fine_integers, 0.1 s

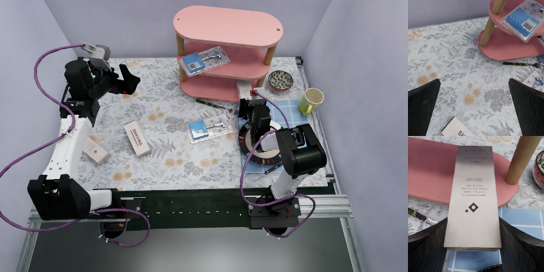R 424 -232 88, 98 7 -19, 7 -100 3, 55. L 397 235 290, 87 -42 -26, -37 -90 21, 91. Camera -186 -13 970, 46 -3 -89, -2 -100 2
42426,-23248,8773,-23993,-1150,-19855,5535,39718,23547,28999,22071,-2539,16019,9120

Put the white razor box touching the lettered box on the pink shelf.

47319,-22961,7310,-23835,-1350,-19864,5010,39727,23547,28995,22077,-2521,16022,9120
